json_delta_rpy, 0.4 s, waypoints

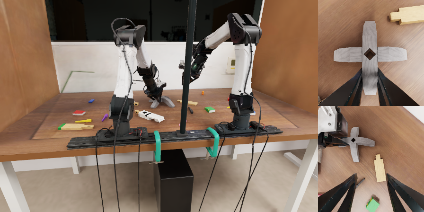R 385 -111 145, 35 36 -87, 72 -70 0, 63. L 393 63 36, 37 -34 -86, -69 -73 0, 26. Camera -597 174 378, 93 -11 -36, -12 -99 0

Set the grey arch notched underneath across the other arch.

{"right": {"position": {"x": 0.0, "y": 0.2, "z": 0.2}, "rotation": {"roll": 0.4, "pitch": -0.6, "yaw": 0.2}}, "left": {"position": {"x": 20.3, "y": 2.7, "z": 26.4}, "rotation": {"roll": -1.1, "pitch": -4.4, "yaw": 1.1}, "grip": 0.63}}
